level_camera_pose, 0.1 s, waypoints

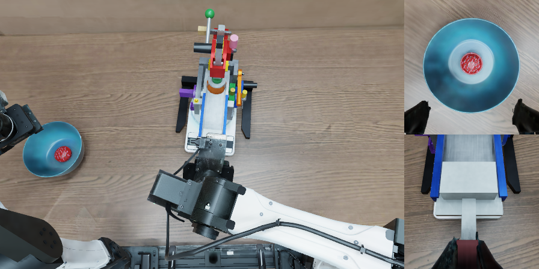R 10 598 163, 5 71 70, 100 2 -9, 12. L -435 588 221, -16 97 21, 80 0 59, 64. Camera 792, -1 94 35, 100 1 0
R502649291505571570600502491012 L391647305484597521580500559064

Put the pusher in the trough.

R503650292505571570600502491000 L391647305485597521581500558064
